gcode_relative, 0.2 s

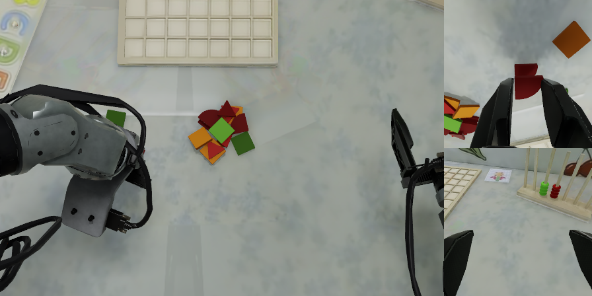R 275 -232 110, 93 19 -32, 20 -98 -1, 82. L 217 133 40, 3 2 -100, 34 94 3, 23. Camera 151 5 686, 13 1 -99, 3 -100 0

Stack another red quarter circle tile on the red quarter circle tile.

T2 G91 G1 X0.1 Y-1.2 Z-6.9 A0.0 B0.0 C0.0 S11.8
